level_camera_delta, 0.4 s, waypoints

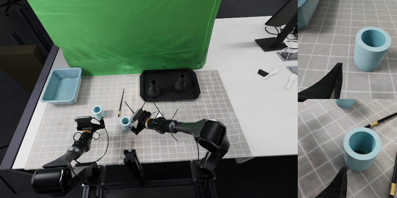R -100 843 393, -64 66 40, 53 0 85, 90. L -349 849 410, -8 50 86, 100 0 9, 95. Camera 950, -2 84 54, 100 2 0

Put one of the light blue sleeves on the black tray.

R494496481500495501501 L500500500500500500499
